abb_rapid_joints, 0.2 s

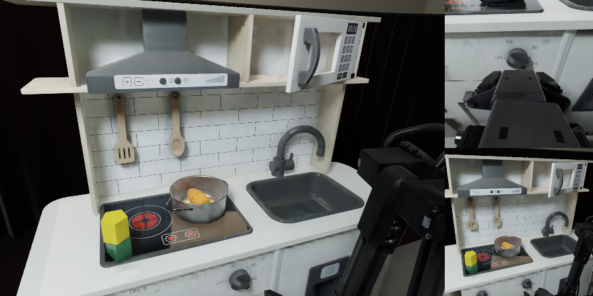R joints 68 5 79 72 -66 -5, 185 83 -65, 93 -4 -37, -5 -100 -2, 55. Camera -104 287 356, 84 -39 -37, -41 -91 3
MoveAbsJ [67.5,4.7,79.1,72.4,-65.9,-5.3], vmax, fine, tool0;
g_MoveTo 55.2;

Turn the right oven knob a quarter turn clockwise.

Stop;
